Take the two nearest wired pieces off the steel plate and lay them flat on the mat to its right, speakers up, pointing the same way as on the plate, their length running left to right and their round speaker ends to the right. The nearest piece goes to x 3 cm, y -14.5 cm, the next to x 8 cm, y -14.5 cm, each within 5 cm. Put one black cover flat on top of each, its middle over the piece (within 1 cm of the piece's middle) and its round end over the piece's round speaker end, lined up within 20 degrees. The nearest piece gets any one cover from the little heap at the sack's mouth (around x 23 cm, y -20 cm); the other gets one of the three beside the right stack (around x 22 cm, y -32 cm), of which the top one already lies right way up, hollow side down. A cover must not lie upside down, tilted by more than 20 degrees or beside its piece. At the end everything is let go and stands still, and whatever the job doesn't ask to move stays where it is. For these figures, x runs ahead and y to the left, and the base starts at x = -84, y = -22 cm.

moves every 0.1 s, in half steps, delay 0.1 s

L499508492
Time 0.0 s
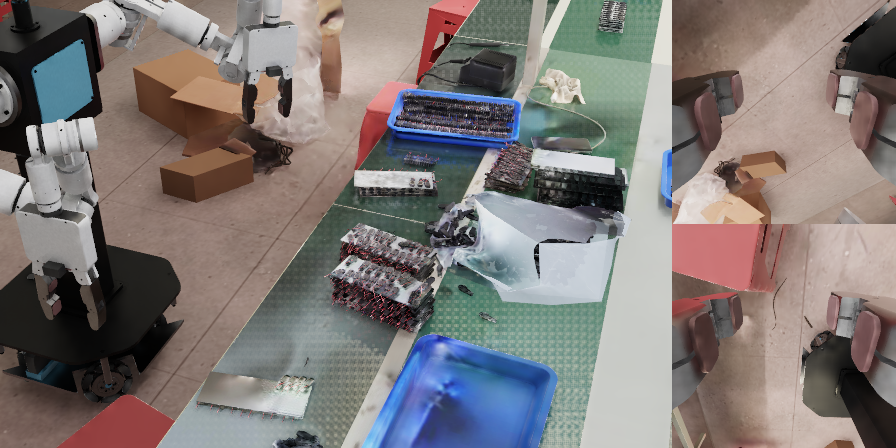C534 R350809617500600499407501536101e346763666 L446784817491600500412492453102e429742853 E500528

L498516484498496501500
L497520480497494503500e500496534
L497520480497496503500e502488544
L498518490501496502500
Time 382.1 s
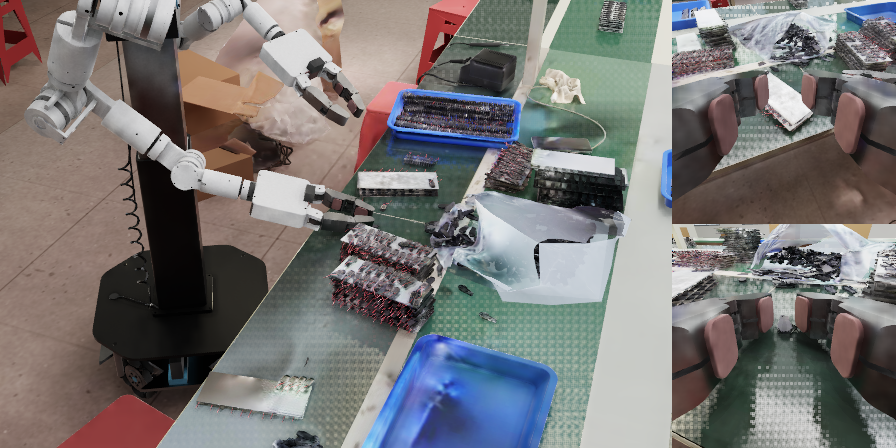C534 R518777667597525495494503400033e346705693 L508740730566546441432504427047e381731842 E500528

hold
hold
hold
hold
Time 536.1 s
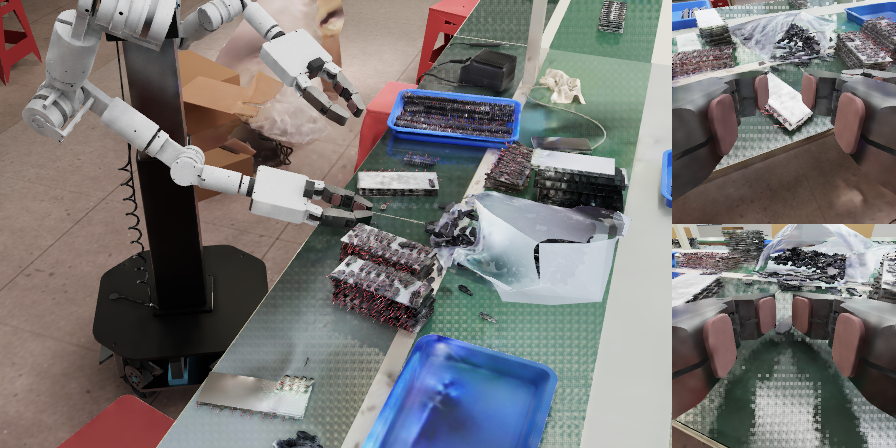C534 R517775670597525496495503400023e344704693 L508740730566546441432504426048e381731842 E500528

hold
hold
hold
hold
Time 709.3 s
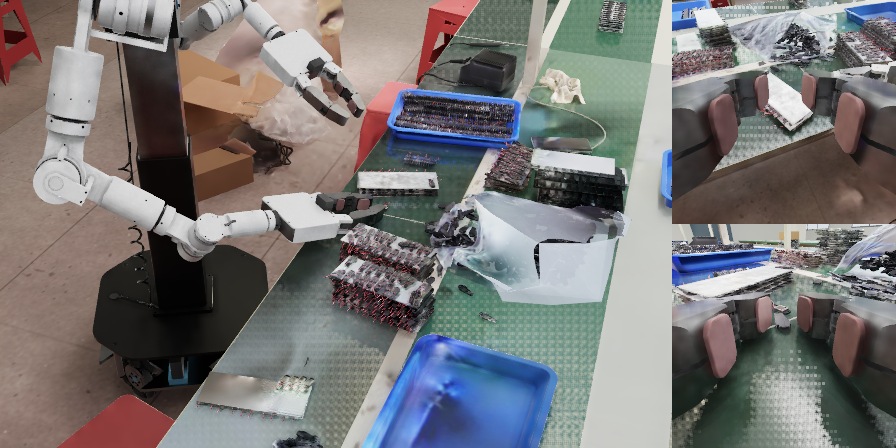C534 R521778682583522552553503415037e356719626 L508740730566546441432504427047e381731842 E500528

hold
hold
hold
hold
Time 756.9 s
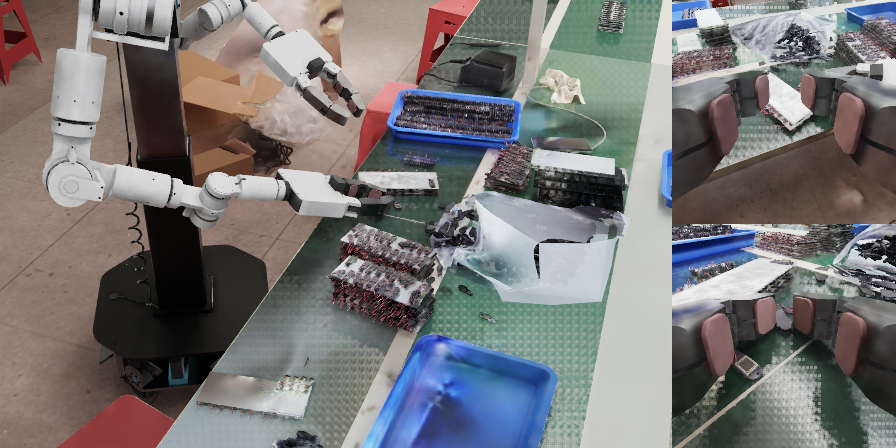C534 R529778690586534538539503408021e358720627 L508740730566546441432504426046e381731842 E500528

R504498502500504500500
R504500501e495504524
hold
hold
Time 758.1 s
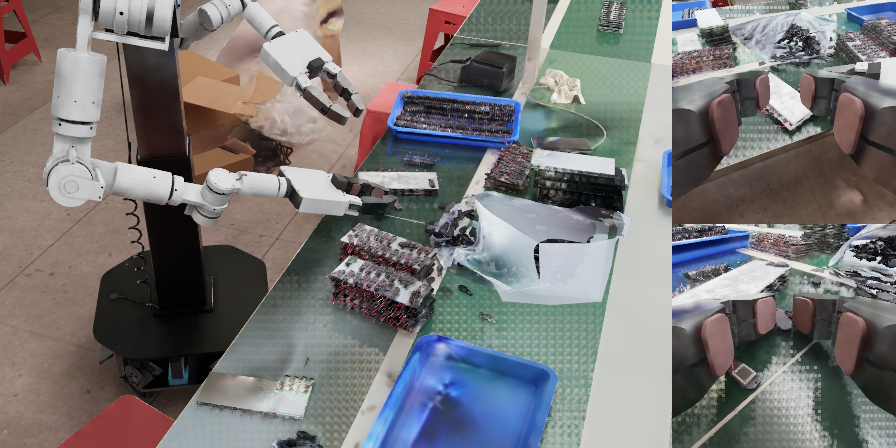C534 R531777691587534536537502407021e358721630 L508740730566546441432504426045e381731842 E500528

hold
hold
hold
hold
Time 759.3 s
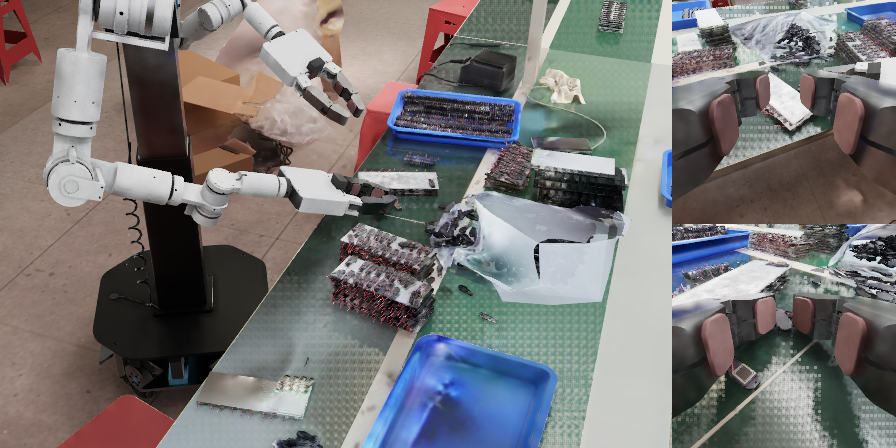C534 R531777691587534536537502407021e358721630 L508740730566546441432504426046e381731842 E500528

hold
hold
hold
hold
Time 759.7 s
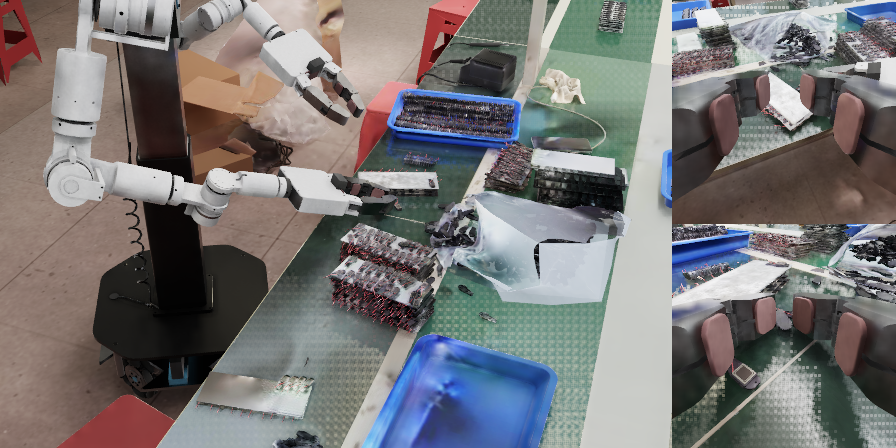C534 R531777691587534536537502407021e358721630 L508740730566546441432504426046e381731842 E500528

hold
hold
hold
hold
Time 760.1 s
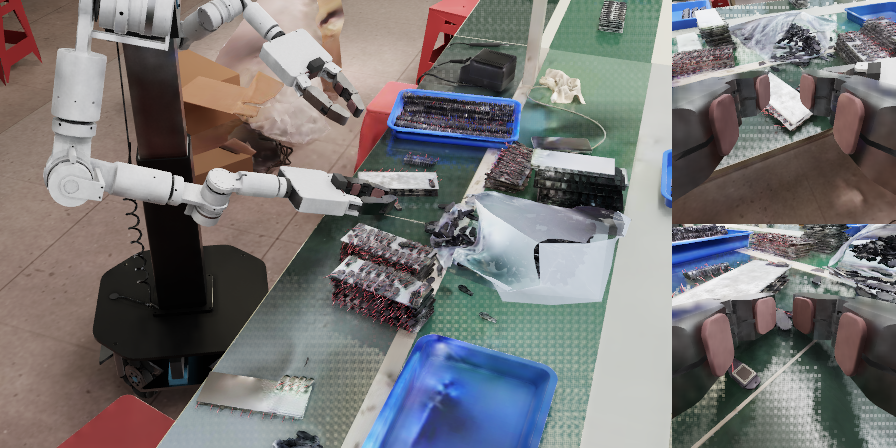C534 R531777691587534536537502407021e358721630 L508740730566546441432504426046e381731842 E500528

hold
hold
hold
hold
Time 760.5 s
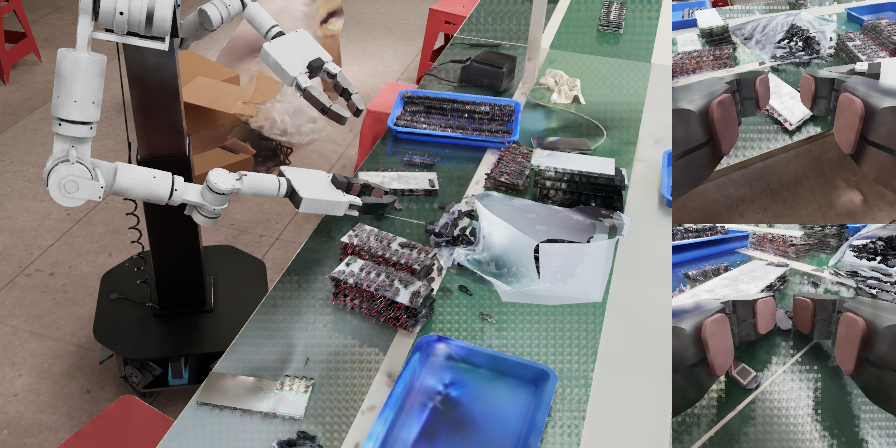C534 R531777691587534536537502407021e358721630 L508740730566546441432504426046e381731842 E500528

hold
hold
hold
hold
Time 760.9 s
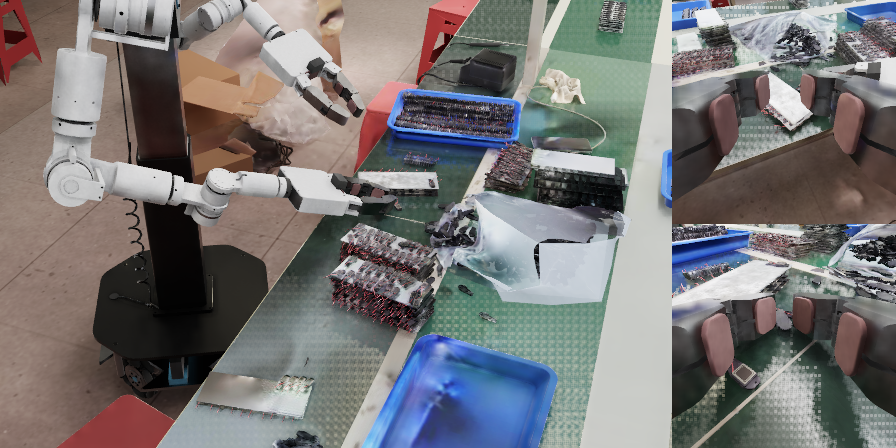C534 R531777691587534536537502407021e358721630 L508740730566546441432504426047e381731842 E500528

hold
hold
hold
hold
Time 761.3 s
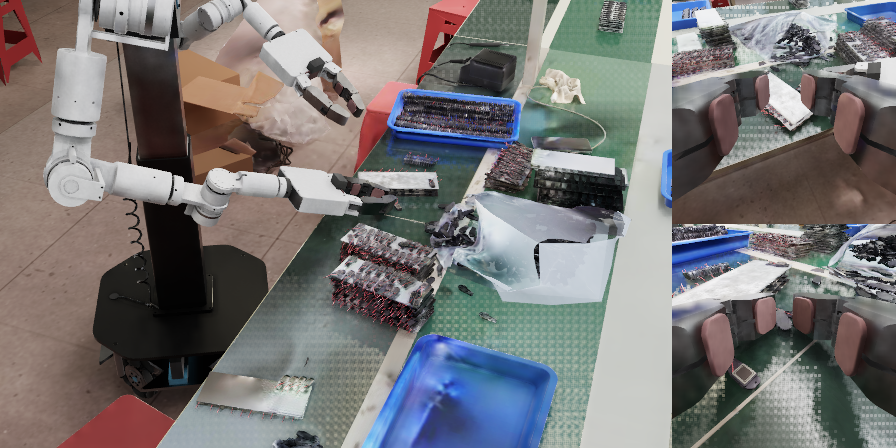C534 R531777691587534536537502407021e358721630 L508740730566546441432504426047e381731842 E500528

hold
hold
hold
hold
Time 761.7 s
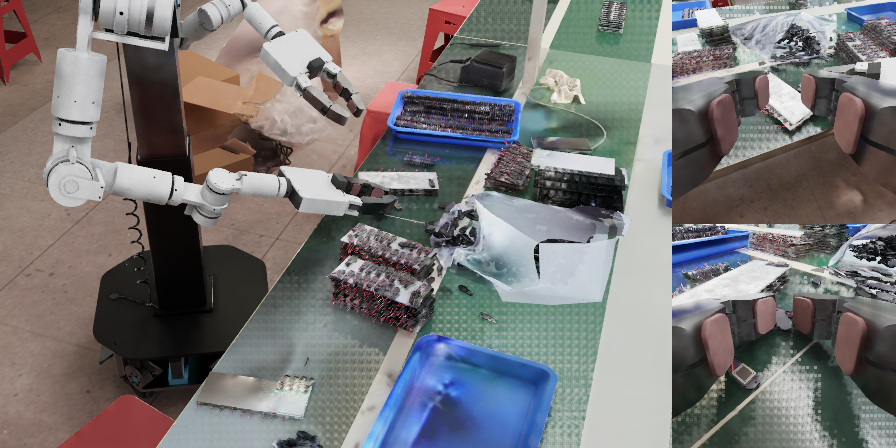C534 R531777691587534536537502407021e358721630 L508740730566546441432504426047e381731842 E500528

hold
hold
hold
hold
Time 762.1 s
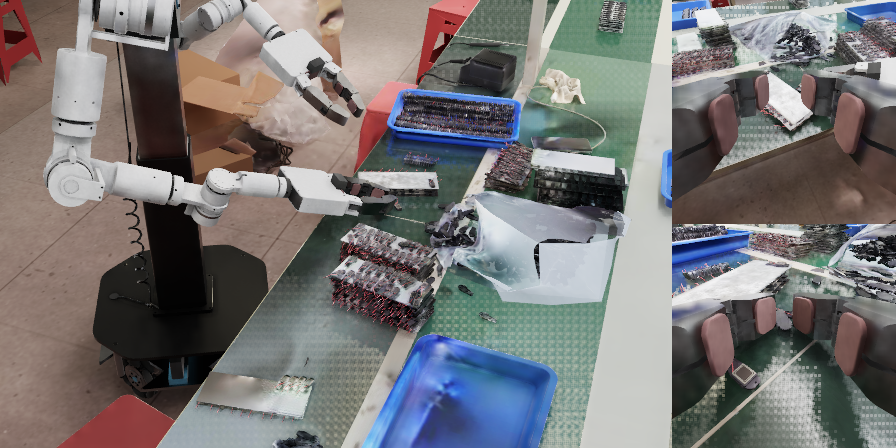C534 R531777691587534536537502407021e358721630 L508740730566546441432504426047e381731842 E500528

hold
hold
hold
hold
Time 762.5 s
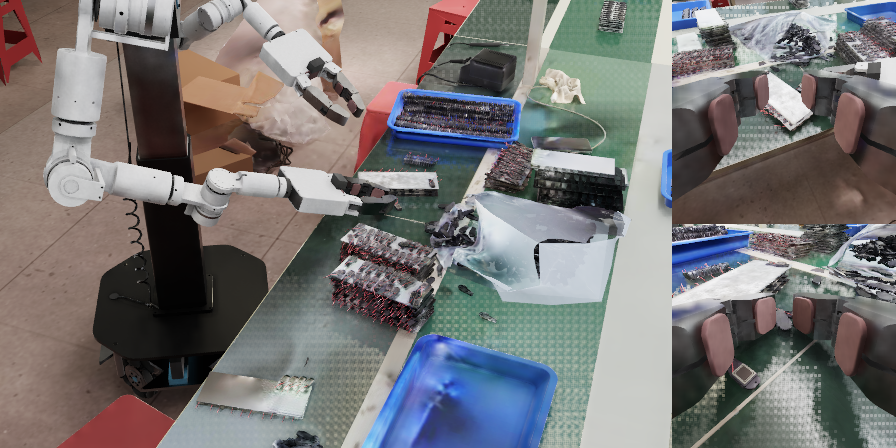C534 R531777691587534536537502407021e358721630 L508740730566546441432504426048e381731842 E500528

hold
hold
hold
hold
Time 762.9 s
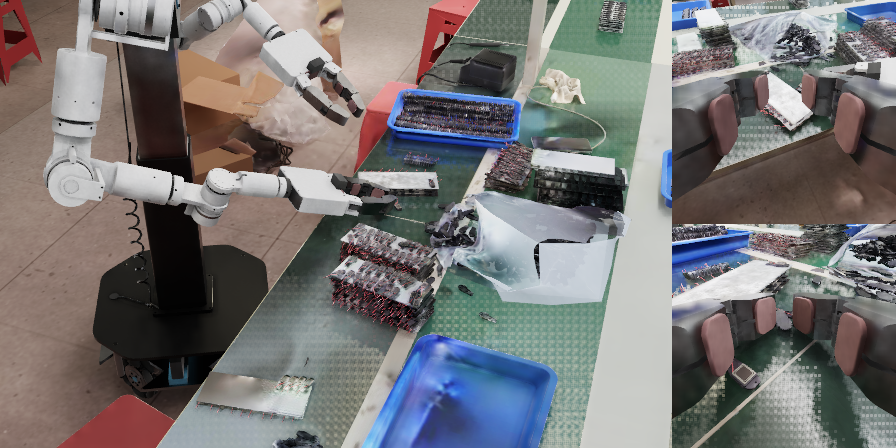C534 R531777691587534536537502407021e358721630 L508740730566546441432504426048e381731842 E500528

hold
hold
hold
hold
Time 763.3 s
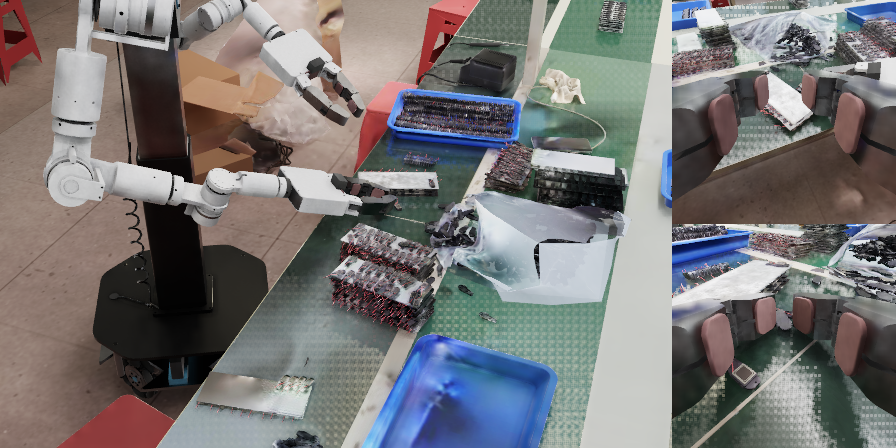C534 R531777691587534536537502407021e358721630 L508740730566546441432504426048e381731842 E500528

hold
hold
hold
hold
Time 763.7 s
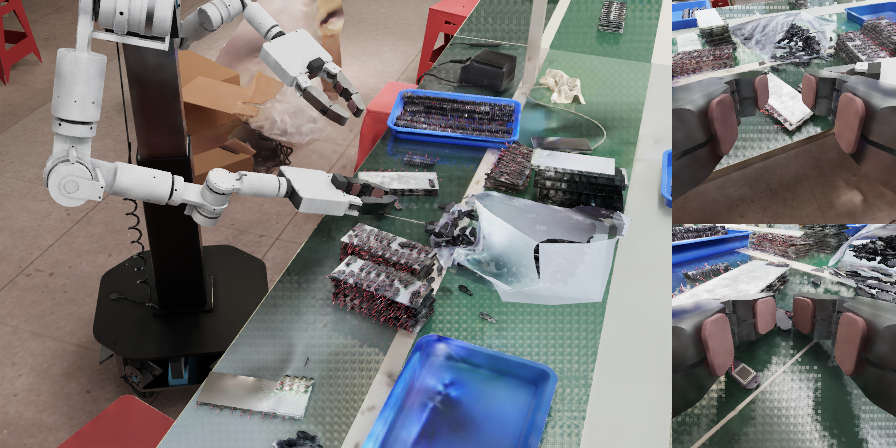C534 R531777691587534536537502407021e358721630 L508740730566546441432504426048e381731842 E500528

hold
hold
hold
hold
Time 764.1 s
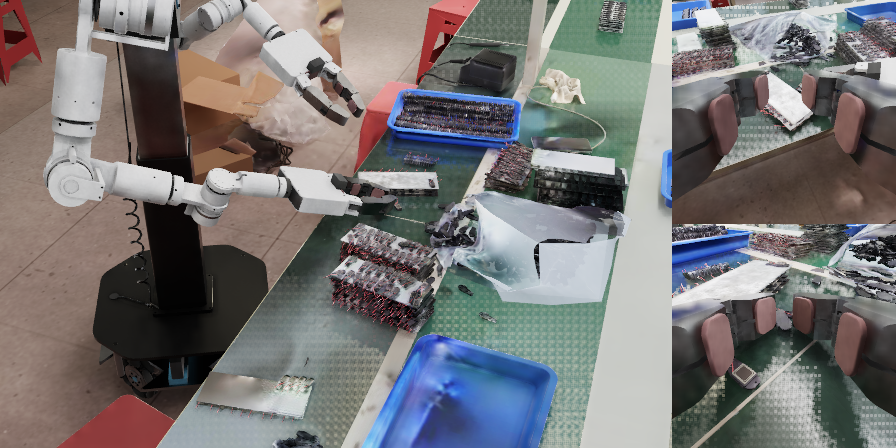C534 R531777691587534536537502407021e358721630 L508740730566546441432504426047e381731842 E500528

hold
hold
hold
hold
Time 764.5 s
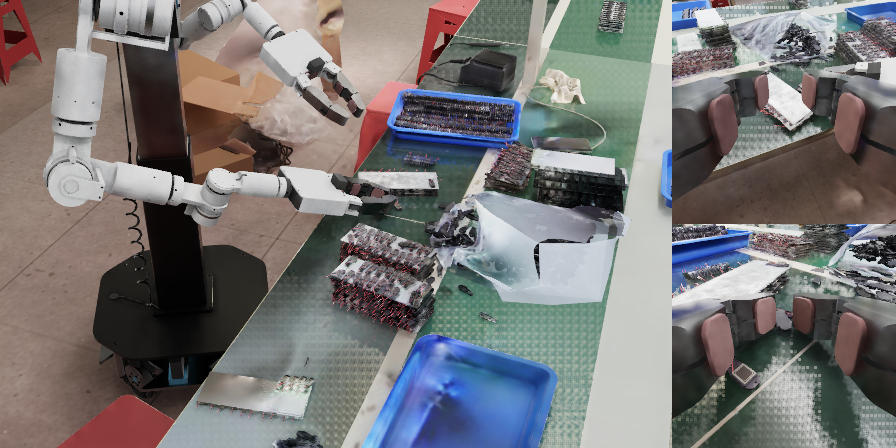C534 R531777691587534536537502407021e358721630 L508740730566546441432504426047e381731842 E500528

hold
hold
hold
hold
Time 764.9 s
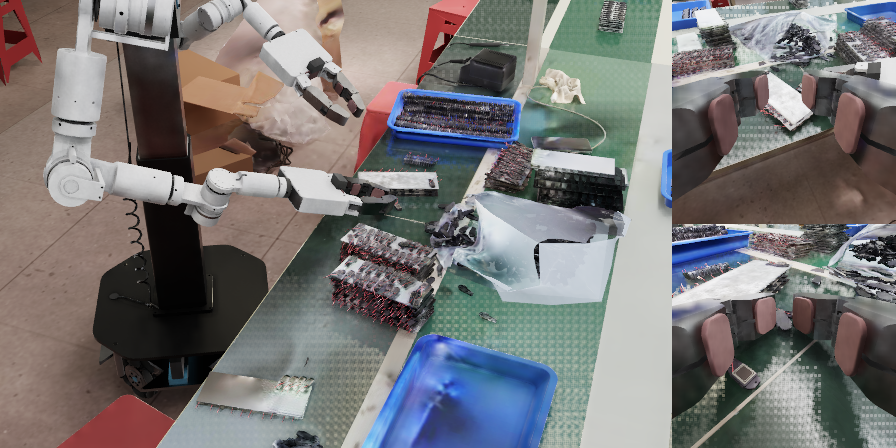C534 R531777691587534536537502407021e358721630 L508740730566546441432504426047e381731842 E500528

hold
hold
hold
hold
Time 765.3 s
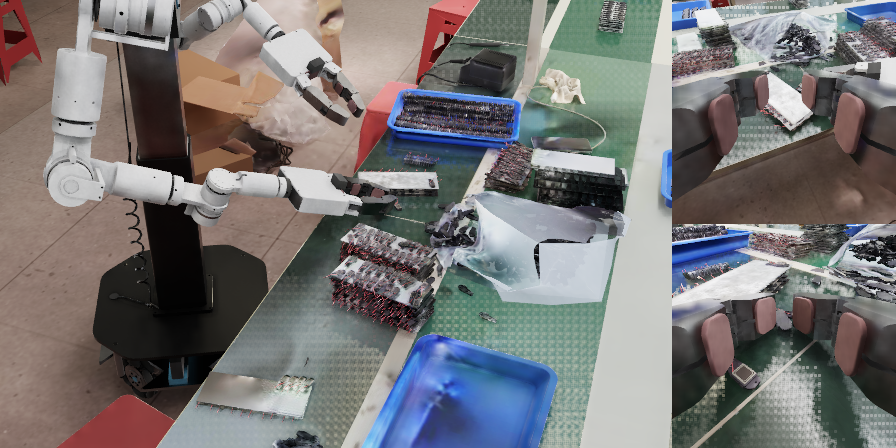C534 R531777691587534536537502407021e358721630 L508740730566546441432504426047e381731842 E500528

hold
hold
hold
hold
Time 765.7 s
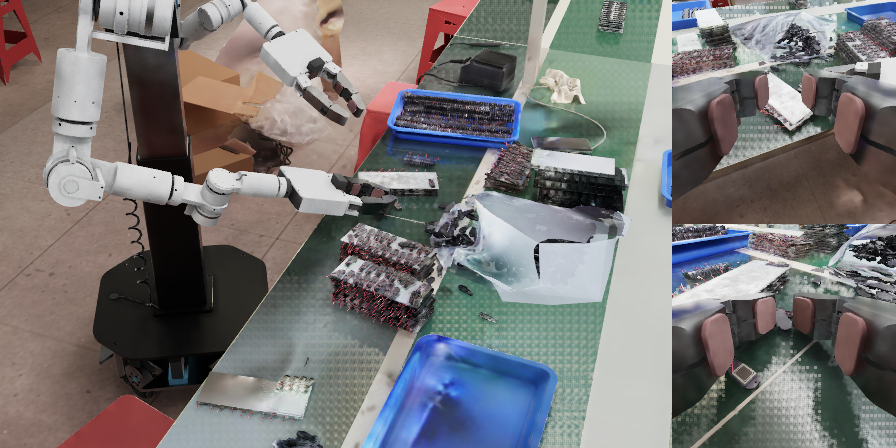C534 R531777691587534536537502407021e358721630 L508740730566546441432504426046e381731842 E500528

hold
hold
hold
hold
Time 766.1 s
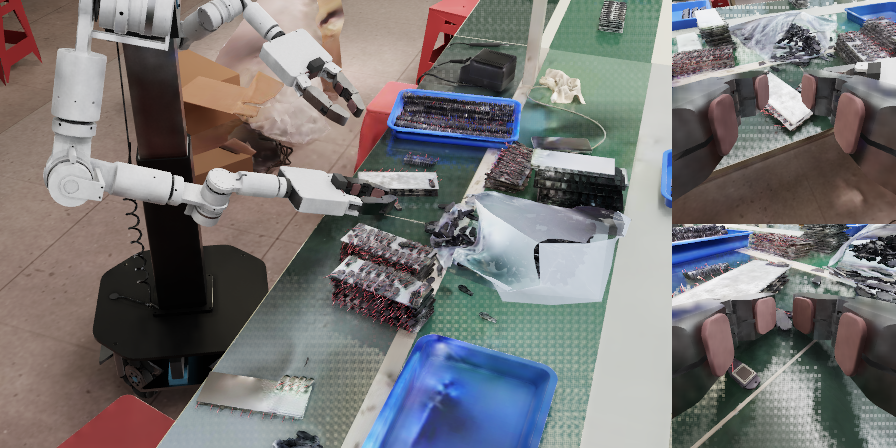C534 R531777691587534536537502407021e358721630 L508740730566546441432504426046e381731842 E500528

hold
hold
hold
hold
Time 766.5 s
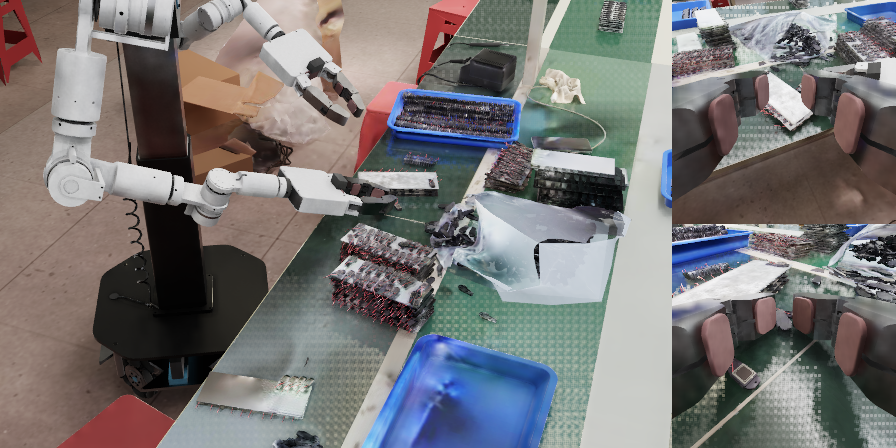C534 R531777691587534536537502407021e358721630 L508740730566546441432504426047e381731842 E500528

hold
hold
hold
hold
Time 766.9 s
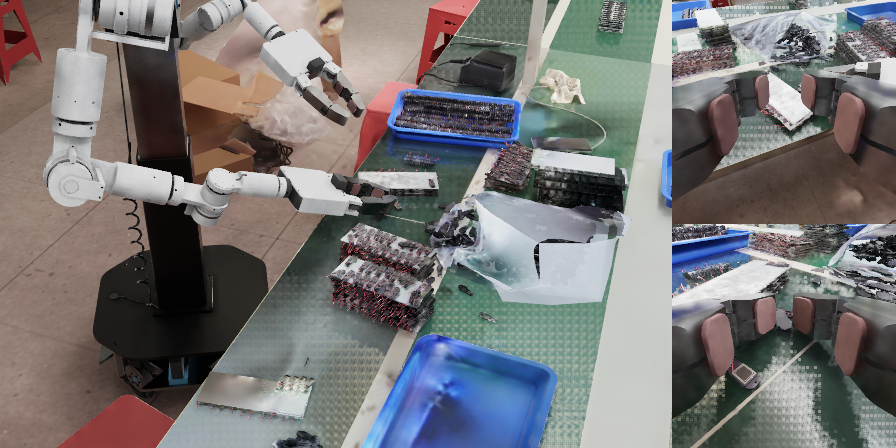C534 R531777691587534536537502407021e358721630 L508740730566546441432504426046e381731842 E500528

hold
hold
hold
hold
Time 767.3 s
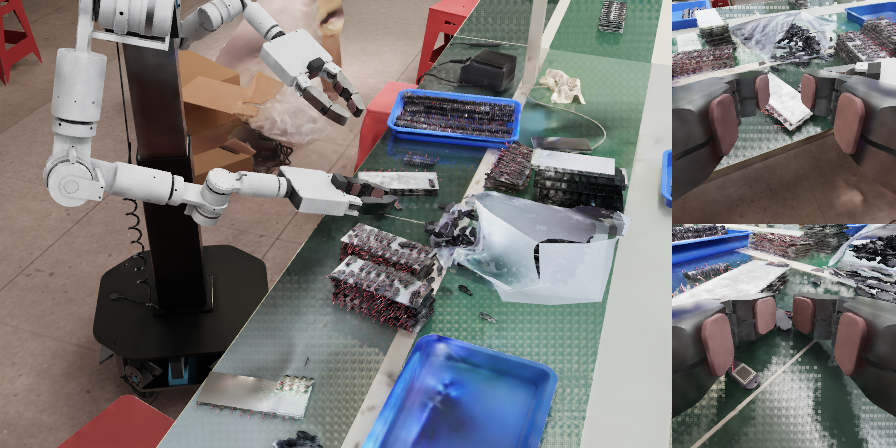C534 R531777691587534536537502407021e358721630 L508740730566546441432504426045e381731842 E500528

hold
hold
hold
hold
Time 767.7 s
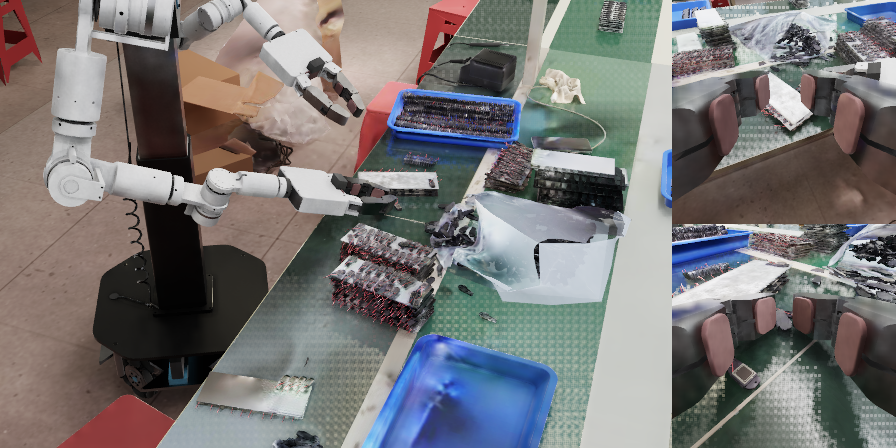C534 R531777691587534536537502407021e358721630 L508740730566546441432504426045e381731842 E500528

hold
hold
hold
hold
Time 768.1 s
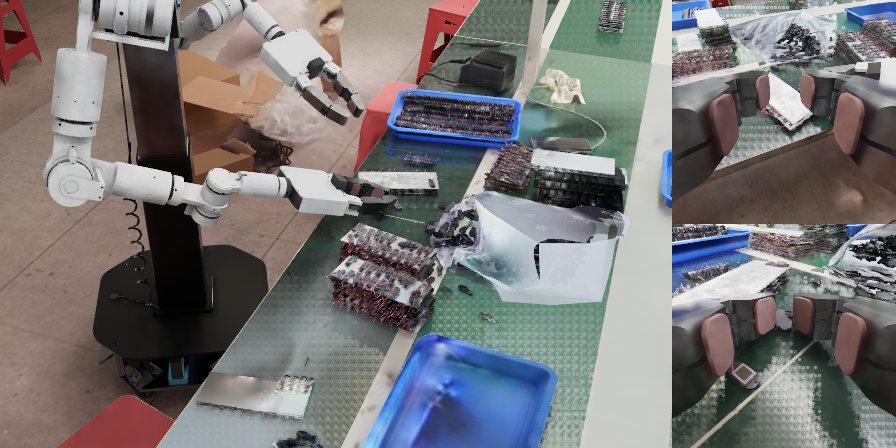C534 R531777691587534536537502407021e358721630 L508740730566546441432504426045e381731842 E500528

hold
hold
hold
hold
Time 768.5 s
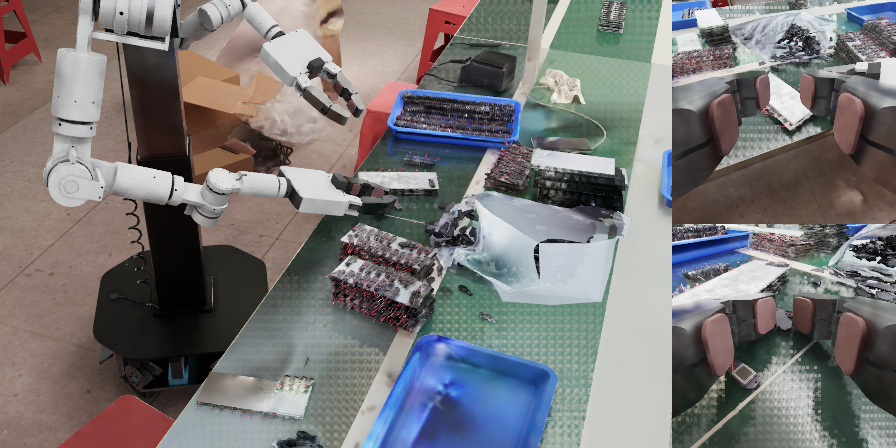C534 R531777691587534536537502407021e358721630 L508740730566546441432504426045e381731842 E500528

hold
hold
hold
hold
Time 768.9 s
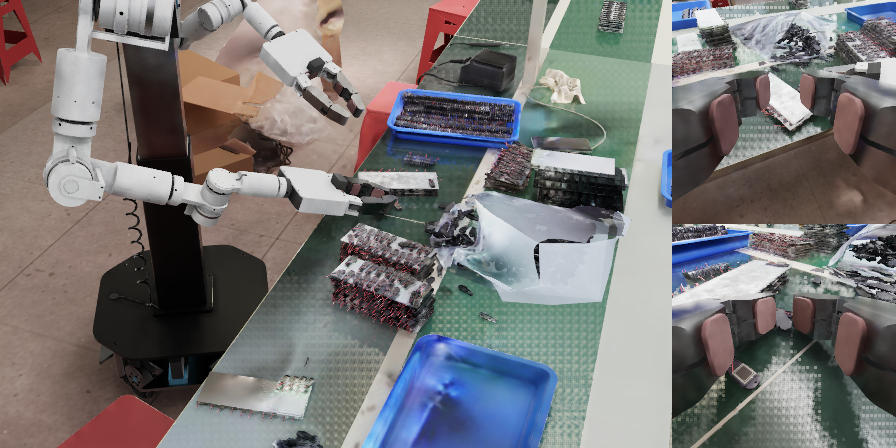C534 R531777691587534536537502407021e358721630 L508740730566546441432504426045e381731842 E500528

hold
hold
hold
hold
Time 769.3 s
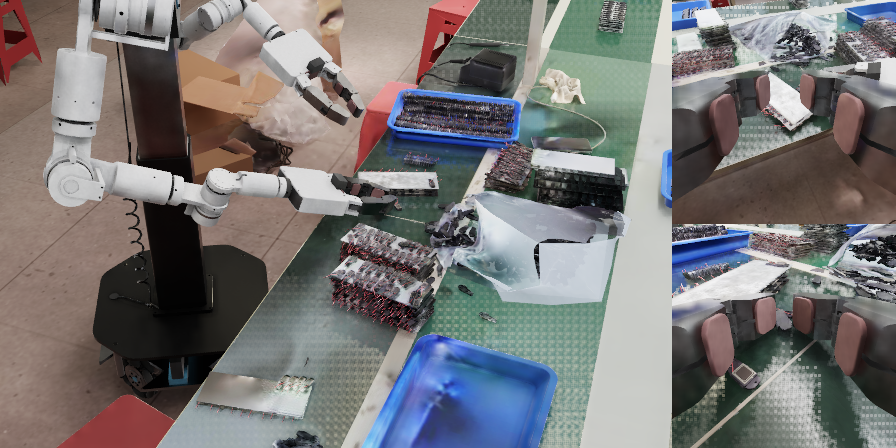C534 R531777691587534536537502407021e358721630 L508740730566546441432504426046e381731842 E500528

hold
hold
hold
hold
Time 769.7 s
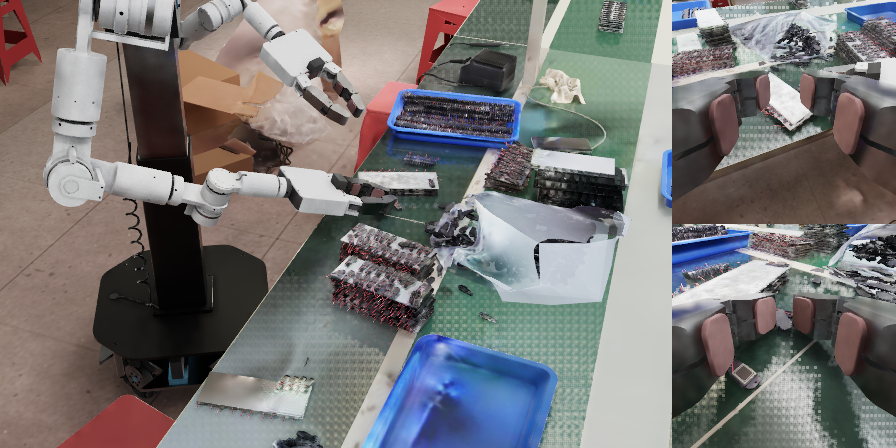C534 R531777691587534536537502407021e358721630 L508740730566546441432504426046e381731842 E500528

hold
hold
hold
hold
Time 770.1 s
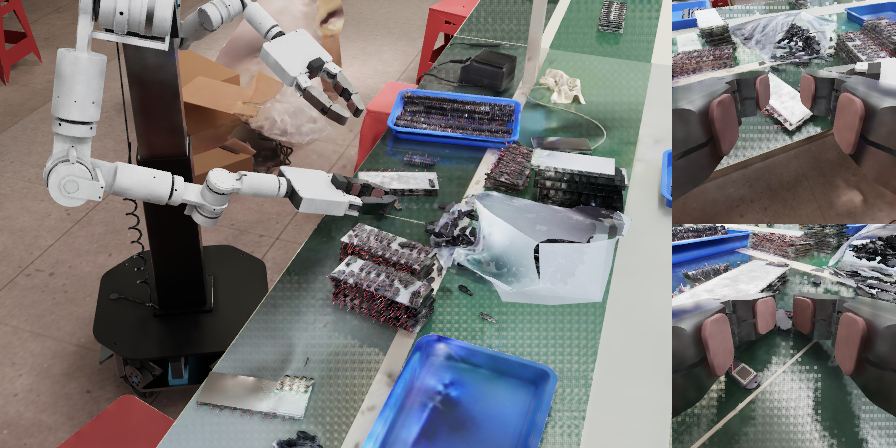C534 R531777691587534536537502407021e358721630 L508740730566546441432504426046e381731842 E500528

Re496500512
Re496500512
hold
hold
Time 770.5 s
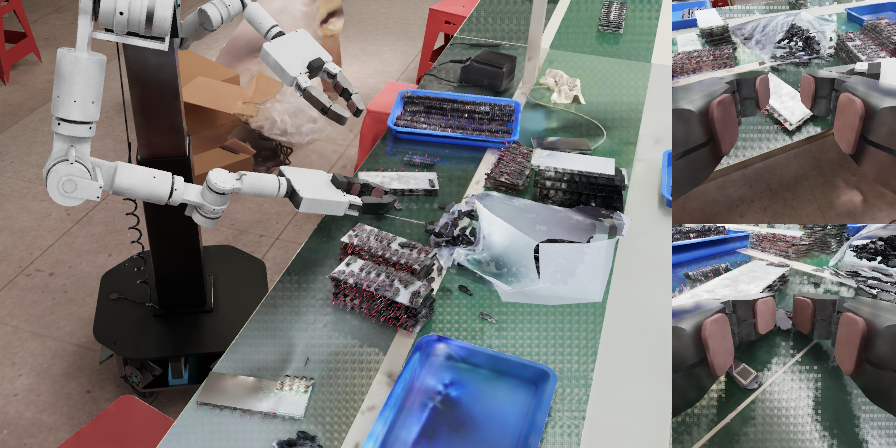C534 R531777691587534536537503407021e357721631 L508740730566546441432504426047e381731842 E500528

hold
hold
hold
hold
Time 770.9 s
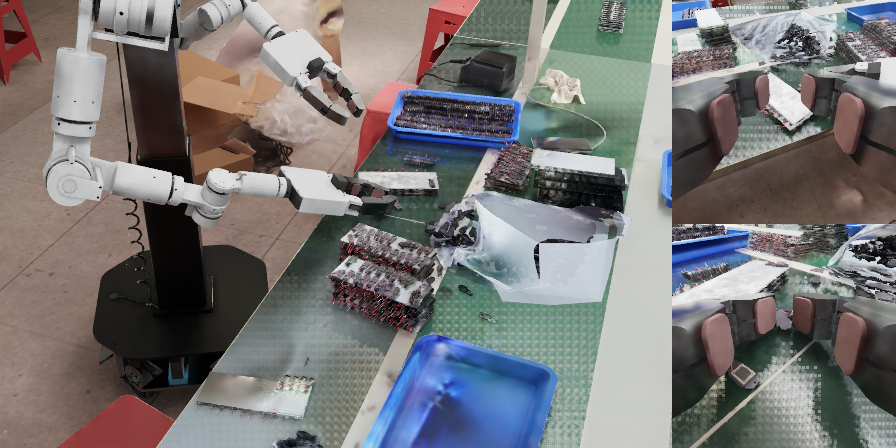C534 R531777690587534536537502407021e357721631 L508740730566546441432504426047e381731842 E500528

hold
hold
hold
hold
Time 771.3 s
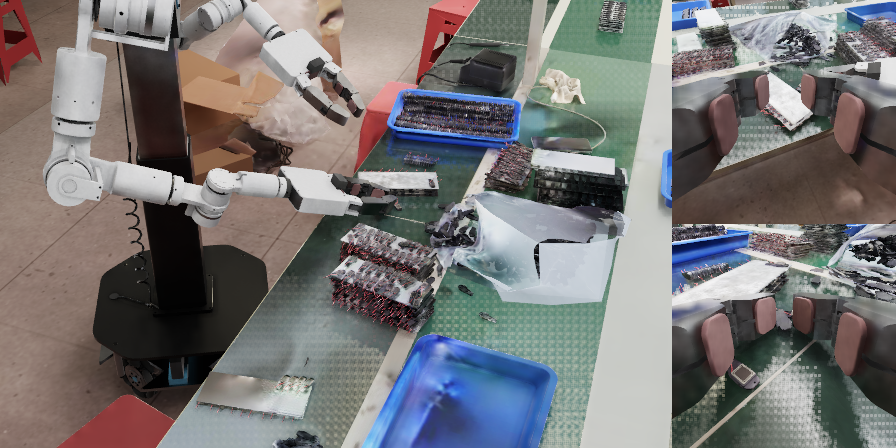C534 R531777690587534536537502407021e357721631 L508740730566546441432504426047e381731842 E500528

hold
hold
hold
hold
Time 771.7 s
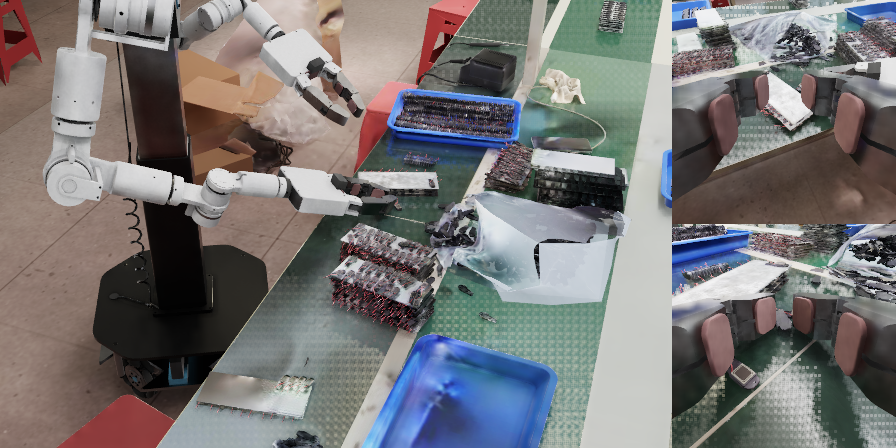C534 R531777690587534536537502407021e357721631 L508740730566546441432504426048e381731842 E500528

hold
hold
hold
hold
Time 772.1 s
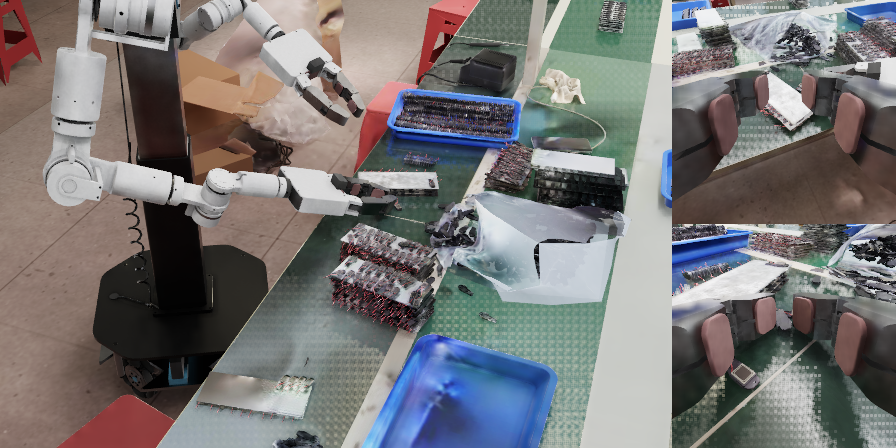C534 R531777690587534536537502407021e357721631 L508740730566546441432504426048e381731842 E500528

hold
hold
hold
hold
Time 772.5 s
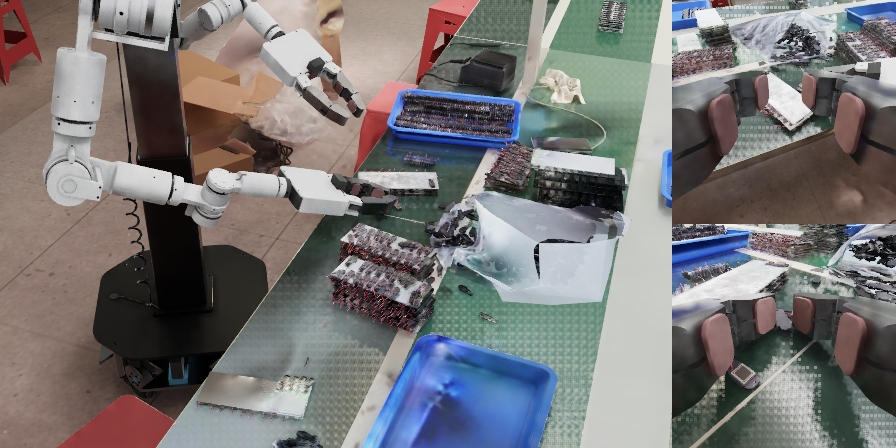C534 R531777690587534536537502407021e357721631 L508740730566546441432504426048e381731842 E500528

hold
Re496500512
Re496500512
R501492496e498498502
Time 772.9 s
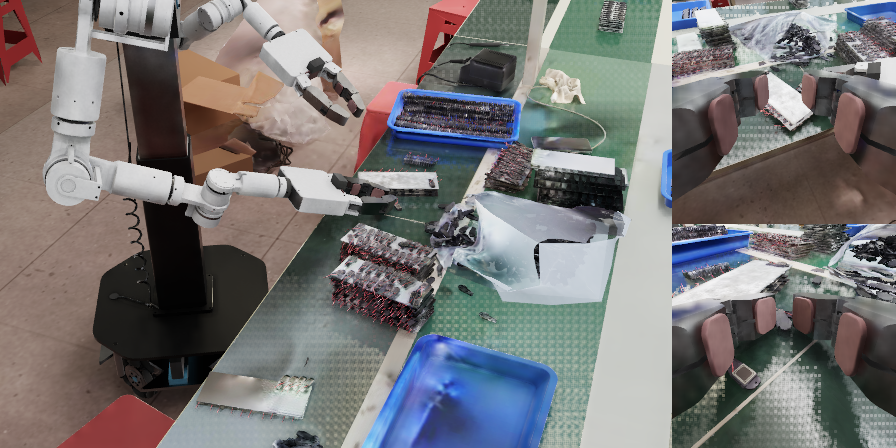C534 R531777691587534536537502407021e357721631 L508740730566546441432504426048e381731842 E500528

R500482498e500496484
R507480491498488502500
R512482485495476505500
R512488483494480503500e569466368
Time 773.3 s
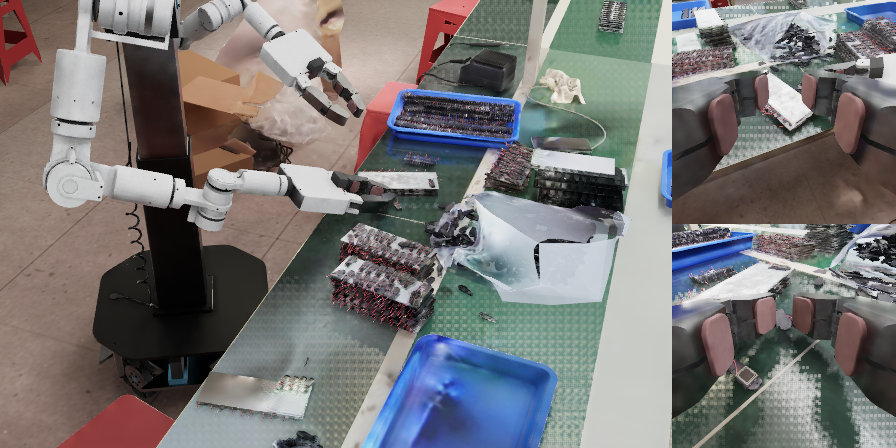C534 R530775690584536540542505409021e361719621 L508740730566546441432504427047e381731842 E500528

R514492484494482501500e562470409
R513496492495476505500
R516496486493478505500
R520494482494482503500e543492477
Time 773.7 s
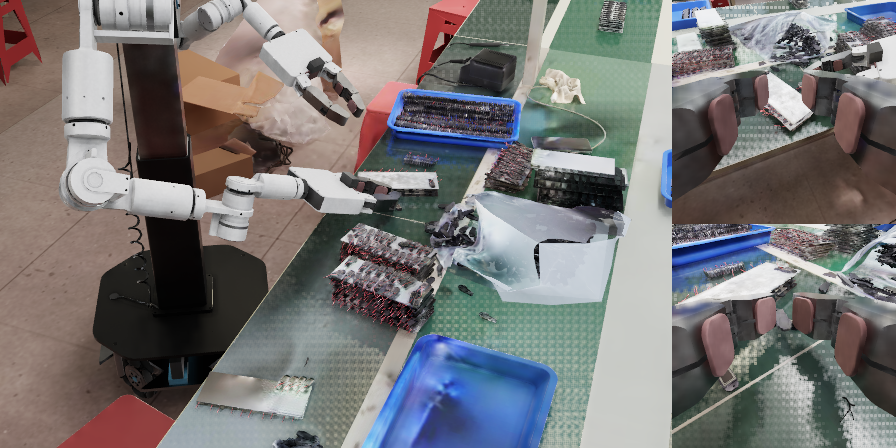C534 R533773687576540552555503417021e376713600 L508740731566546441432504426047e381731842 E500528

R516498488496482503500e539500491
R520496486498486502500
R518498488498486502500
R511500493498492502500
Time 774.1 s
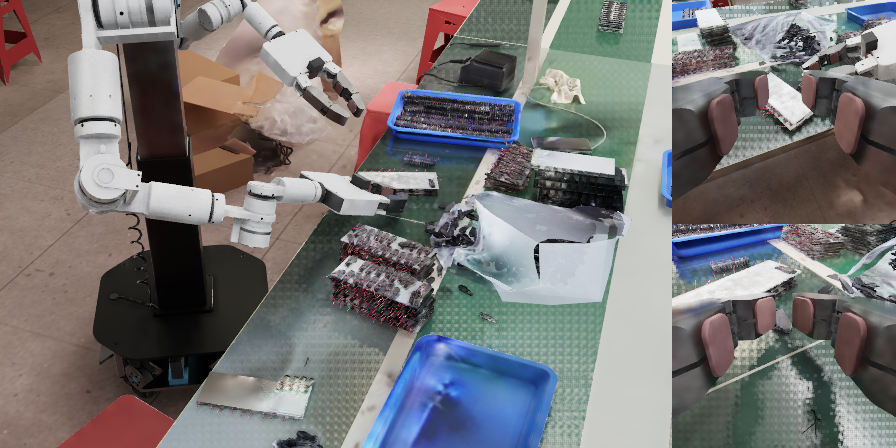C534 R536773686568543560565503424021e384711596 L508740731566546441432504426047e381731842 E500528

R511502491498492502500
R507504495498488504500
R511502493496488503500
R509502493496490501500
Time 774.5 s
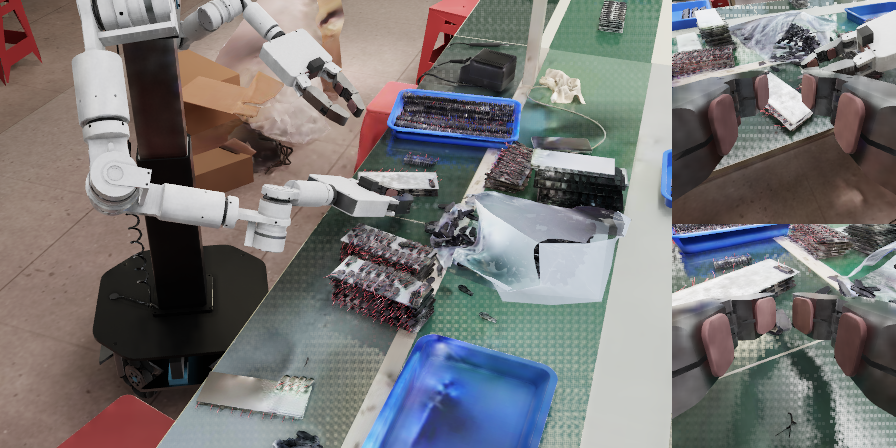C534 R538773684562545564571503429021e391711594 L508740730566546441432504426046e381731842 E500528

R509504493498492502500
R506504497498492504500
R506502499498494502500
R504504499498494502500
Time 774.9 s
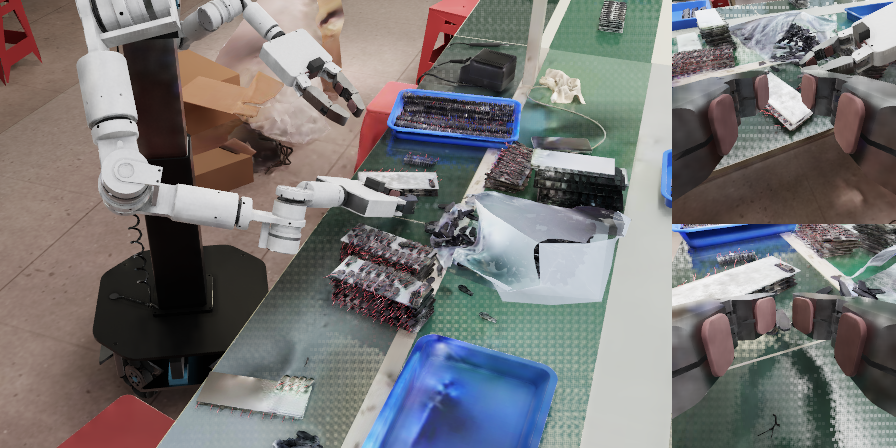C534 R540773683558546567575502434021e397710593 L508740731566546441432504426046e381731842 E500528

R500508500500494502500
R502508498498496502500
R502508498498496502500
R500506500500494502500
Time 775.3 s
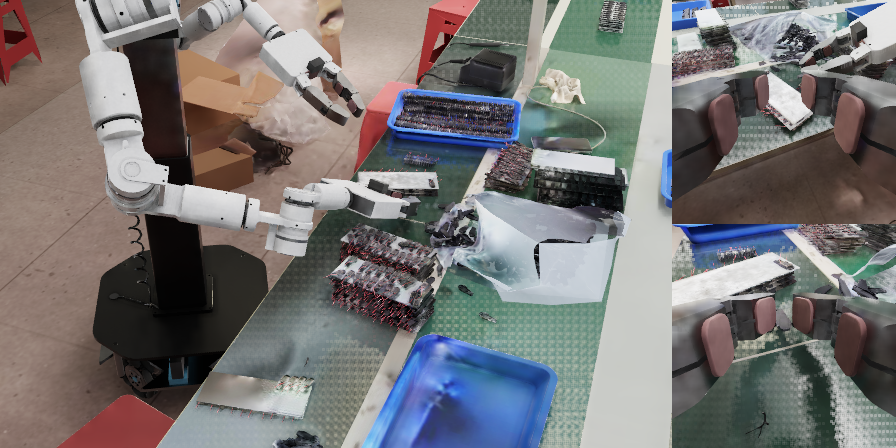C534 R540774683555547569577502437021e400710593 L508740731566546441432504426046e381731842 E500528

R502506500500496502500
R502506500498496502500
R500508500498494502500
R500508500
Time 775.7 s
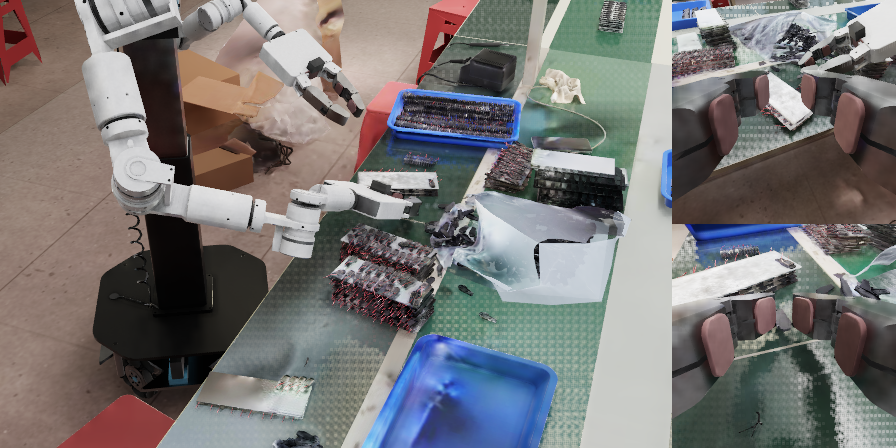C534 R541774683552548570580502439021e403710593 L508740731566546441432504426045e381731842 E500528

R502508500498496502500
R500508500498494502500
R502506500500494502500
R500506502
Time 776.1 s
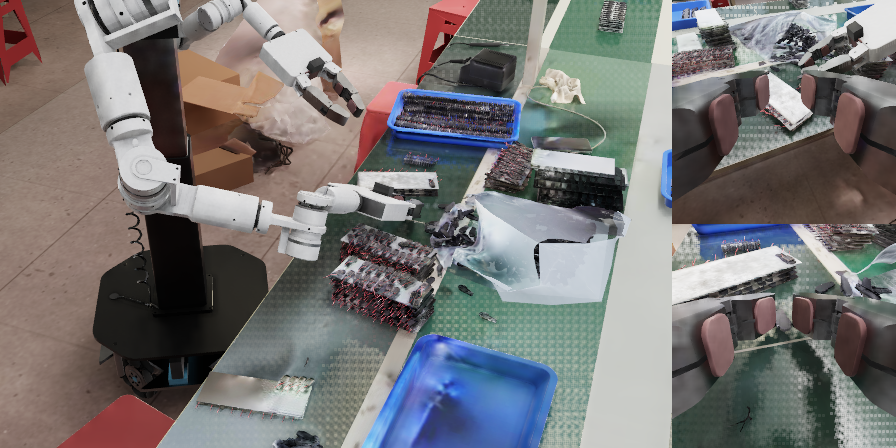C534 R541775682550549571582502442021e406710594 L508740730566546441432504426045e381731842 E500528

hold
R496504501
R496504501
hold
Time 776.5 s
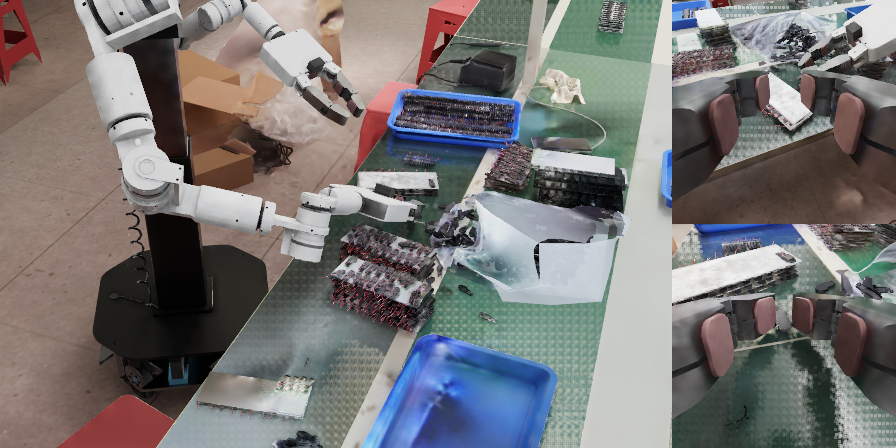C534 R542776682549549572582502443021e408710594 L508740731566546441432504426045e381731842 E500528

hold
hold
hold
hold
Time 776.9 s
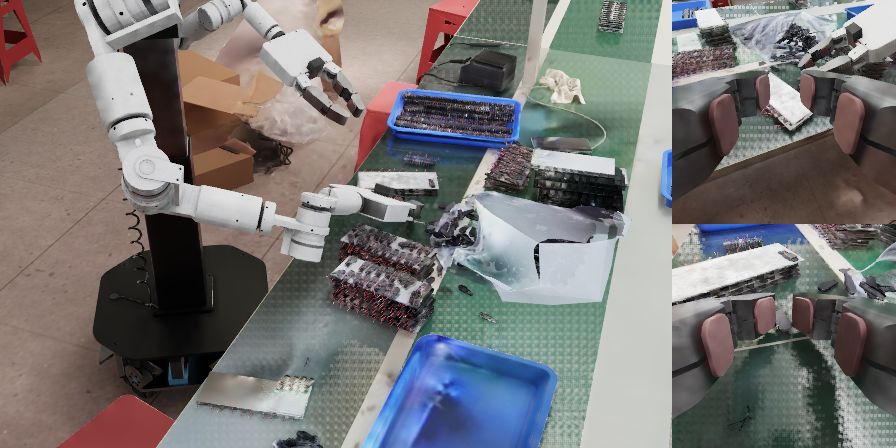C534 R541776682548550572582502443021e408710594 L508740731566546441432504426045e381731842 E500528

hold
hold
hold
hold
